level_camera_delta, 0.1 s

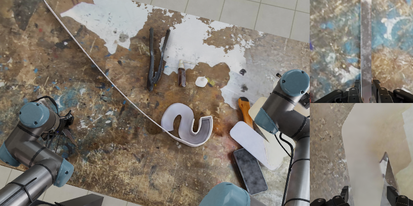R 485 1068 305, 31 93 19, -67 36 -65, 70. L -357 1158 170, 0 100 0, 77 0 64, 27. Camera 1174, 0 97 23, 100 0 0

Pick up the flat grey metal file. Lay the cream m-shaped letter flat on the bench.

R501502501500500500501 L500500500500500500501
